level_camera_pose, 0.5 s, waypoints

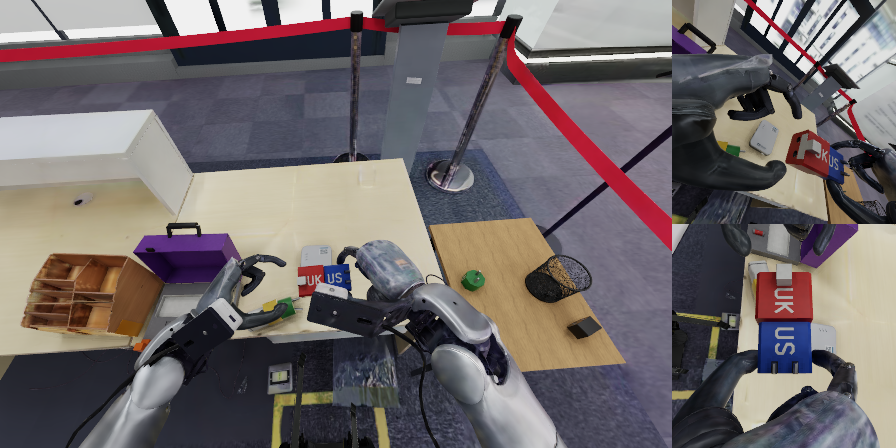R -1 411 174, -54 82 20, -9 -29 95, 43, tips 72 91 130, 62 147 132, 38 110 68, 21 117 74, -1 120 70. L -108 398 160, 94 30 18, 8 31 -95, 59, tips 54 -77 138, 45 -158 139, 17 -116 74, -1 -125 83, -22 -128 77. Camera 638, -3 82 58, 100 3 0
R500603293446582520491471595043t500500500i500500500m500500500r500500500l500500500 L473599290594530518508531405059t500500500i500500500m500500500r500500500l500500500

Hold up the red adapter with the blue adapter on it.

R498592291443575534490453588030t500499500i500499500 L473591288595521523511546412072t500506500i501497500
